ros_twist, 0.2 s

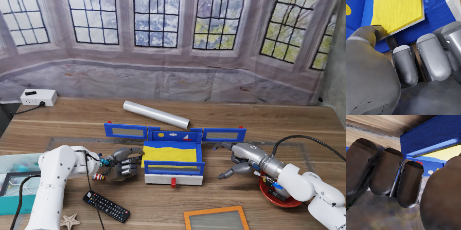R 580 -159 95, 11 59 -80, -98 -8 -20, 92, tips -64 -109 235, -61 -222 234, -17 -140 136, 2 -141 135, 18 -144 125. L 641 113 71, 32 -95 0, 1 0 -100, 5, tips -53 157 222, -54 170 222, -28 144 137, -6 148 132, 11 151 128. Camera -40 31 918, 72 -2 -69, 0 -100 3

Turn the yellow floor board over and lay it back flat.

right_twist: {linear: {x: -0.004, y: -0.025, z: 0.018}, angular: {x: 0.00, y: 0.00, z: 0.00}}
right_gripper: {position: 0.094}
right_thumb: {thumb_x: 0.000, thumb_y: 0.000, thumb_z: 0.000}
right_index: {index_x: 0.000, index_y: 0.000, index_z: 0.000}
right_middle: {middle_x: 0.000, middle_y: 0.000, middle_z: 0.000}
right_ring: {ring_x: 0.000, ring_y: 0.000, ring_z: 0.000}
right_little: {little_x: 0.000, little_y: 0.000, little_z: 0.000}
left_twist: {linear: {x: -0.001, y: -0.002, z: 0.000}, angular: {x: -0.02, y: 0.00, z: 0.00}}
left_gripper: {position: 0.000}
left_thumb: {thumb_x: 0.000, thumb_y: 0.000, thumb_z: 0.000}
left_index: {index_x: 0.000, index_y: 0.000, index_z: 0.000}
left_middle: {middle_x: 0.000, middle_y: 0.000, middle_z: 0.000}
left_ring: {ring_x: 0.000, ring_y: 0.000, ring_z: 0.000}
left_little: {little_x: 0.000, little_y: 0.000, little_z: 0.000}
